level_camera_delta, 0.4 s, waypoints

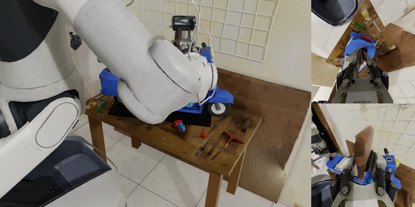R 82 356 913, -10 -1 100, 99 3 10, 45. L -201 477 1027, -2 100 -3, -22 2 98, 4. Camera 684, 0 55 84, 100 0 0

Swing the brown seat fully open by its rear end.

R516501498499500508501 L499501500500500500496
